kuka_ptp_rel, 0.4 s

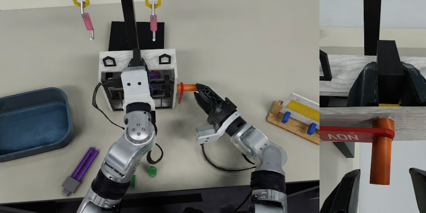R joints -26 -17 -17 29 -84 -52 -11, 375 -109 94, 80 61 0, 0 0 100, 41. L joints -38 0 -22 -9 -18 38 40, 407 31 183, 100 -1 -8, -1 -100 1, 16. Camera 64 3 709, 41 -2 -91, -6 -100 0

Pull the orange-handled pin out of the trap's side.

R: PTP_REL {A1 -1.26, A2 0.03, A3 0.85, A4 2.02, A5 -0.67, A6 0.39, A7 -0.87}
R: GRIP(0.0)
L: GRIP(0.0)
